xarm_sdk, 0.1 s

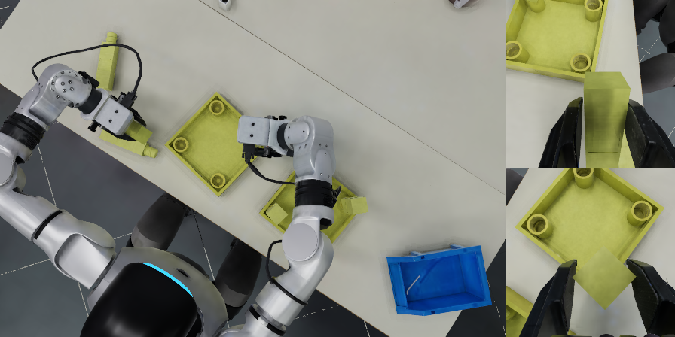R 317 36 114, -27 51 -82, 88 47 -1, 42. L 202 238 112, 0 -67 -74, -100 -1 1, 31. Camera 228 -22 1043, 4 3 -100, 55 -83 0
right.set_servo_cartesian([317.0, 35.9, 114.2, -179.6, -35.4, 117.7])
right.set_gripper_position(431)
left.set_servo_cartesian([202.3, 237.8, 112.1, 178.9, -42.1, -88.8])
left.set_gripper_position(318)

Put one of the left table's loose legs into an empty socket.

right.set_servo_cartesian([316.2, 35.4, 110.1, -179.2, -35.0, 117.3])
right.set_gripper_position(0)
left.set_servo_cartesian([205.6, 209.6, 126.5, 179.6, -49.9, -89.4])
left.set_gripper_position(0)
